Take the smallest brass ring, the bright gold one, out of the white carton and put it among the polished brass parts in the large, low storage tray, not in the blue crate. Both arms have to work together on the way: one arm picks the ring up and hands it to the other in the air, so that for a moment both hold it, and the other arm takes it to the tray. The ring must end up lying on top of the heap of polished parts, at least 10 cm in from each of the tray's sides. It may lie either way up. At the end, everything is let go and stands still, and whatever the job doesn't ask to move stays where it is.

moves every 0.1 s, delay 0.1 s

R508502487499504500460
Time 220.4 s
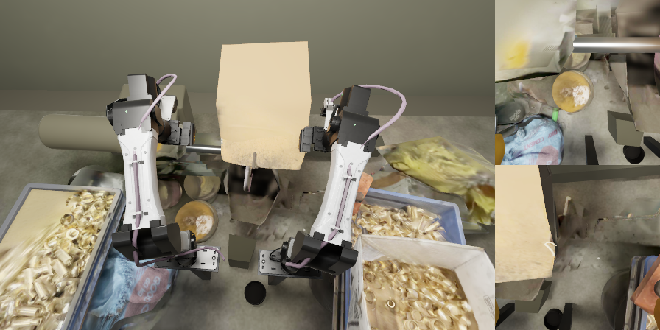C561 R557657354504588547600500491094 L447658361502590544600500495094

R515505475498509500460
R520505464498513500470
R521501460500514499488
R521500459500515498494
R514500471500510498500
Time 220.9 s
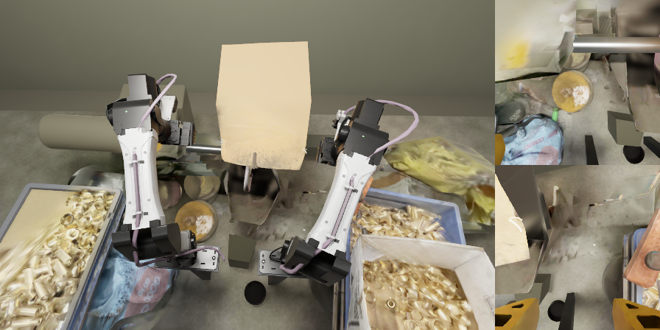C561 R564660344510590542597501476044 L447658361502590544600500495094

R514502471499511499500
R517504467498513499500
R517504466498514499500
R518503465498515499500
R519504463498517499500
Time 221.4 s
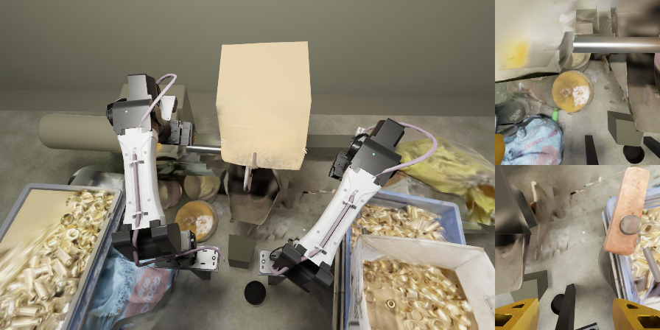C561 R572663331517591537590500457044 L447658361502590544600500495094

R515504469498514499500
R514504468498515499500
R516505465498517500500
R513504471498514500500
R513504470498515500500
